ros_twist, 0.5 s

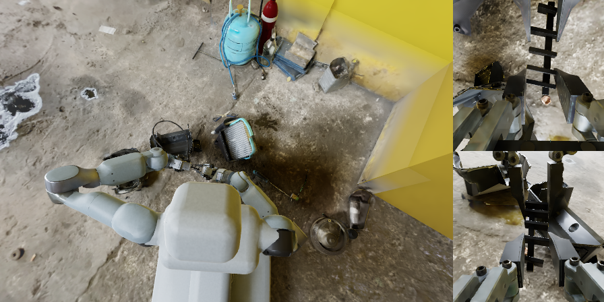R 334 145 235, 31 85 -43, 94 -21 26, 24. L 345 185 237, 19 -32 -93, -94 21 -26, 26. Camera 12 -43 1502, 32 1 -95, 6 -100 1

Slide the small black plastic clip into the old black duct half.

right_twist: {linear: {x: 0.002, y: -0.001, z: 0.000}, angular: {x: 0.00, y: 0.00, z: -0.01}}
right_gripper: {position: 0.050}
left_twist: {linear: {x: -0.001, y: 0.003, z: -0.003}, angular: {x: 0.00, y: 0.00, z: 0.00}}
left_gripper: {position: 0.000}
